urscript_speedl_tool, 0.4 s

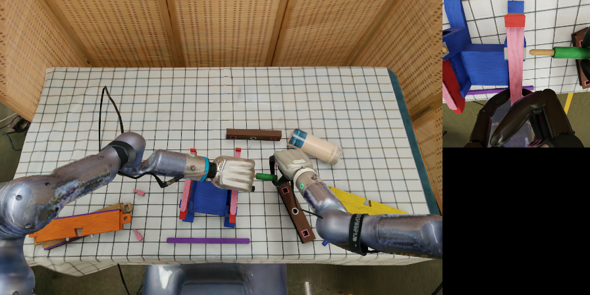R 146 736 202, -58 78 -24, -7 24 97, 18, tips -20 101 105, -40 118 133, -40 85 90, -52 87 72, -66 87 59. L 32 697 170, -3 97 -25, 99 0 -11, 15, tips 14 98 105, 39 114 134, 33 85 81, 45 87 64, 61 89 53. Camera 850, -1 93 38, 100 1 0

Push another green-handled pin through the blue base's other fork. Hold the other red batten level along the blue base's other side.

speedl(in_tool([0.000, 0.000, 0.000, 0.00, 0.00, 0.00]), a=5) # right
rq_move(255) # right
set_thumb([0.000, 0.000, 0.000]) # right
set_index([0.000, 0.000, 0.000]) # right
set_middle([0.000, 0.000, 0.000]) # right
set_ring([0.000, 0.000, 0.000]) # right
set_little([0.000, 0.000, 0.000]) # right
speedl(in_tool([-0.001, 0.001, 0.007, 0.01, 0.00, 0.01]), a=5) # left
rq_move(255) # left
set_thumb([0.000, 0.000, 0.000]) # left
set_index([0.000, 0.000, 0.000]) # left
set_middle([0.000, 0.000, 0.000]) # left
set_ring([0.000, 0.000, 0.000]) # left
set_little([0.000, 0.000, 0.000]) # left
